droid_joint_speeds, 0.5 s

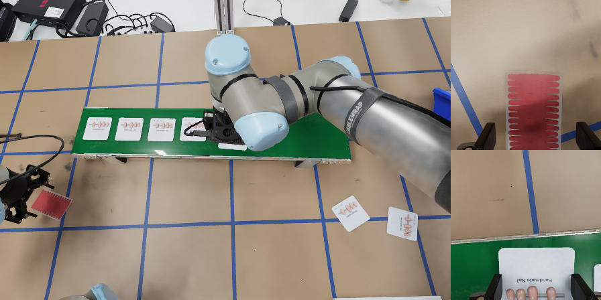R joints 114 -68 95 -118 -91 -148, 516 -16 128, 0 0 -100, 14 99 0, 71. L joints -50 -95 -134 -43 89 -29, 384 523 42, 0 0 -100, 93 -36 0, 79. Camera 173 -22 811, 41 4 -91, -2 -100 -5

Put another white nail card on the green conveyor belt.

[0.00, 0.00, 0.00, 0.00, 0.00, 0.01, 0.30, 0.00, 0.00, 0.00, 0.00, 0.00, 0.00, 0.10]
